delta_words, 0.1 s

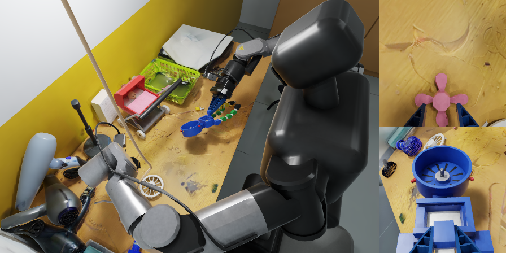R 89 735 620, -52 46 -72, -41 60 69, 18. L -241 804 388, -7 91 41, 99 0 16, 28. Camera 866, 0 81 59, 100 0 0

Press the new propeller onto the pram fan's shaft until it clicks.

R left 21 up 1 near 44 tipaway 6 ccw 9 tipleft 8 close 18 L right 0 tipaway 0 close 1
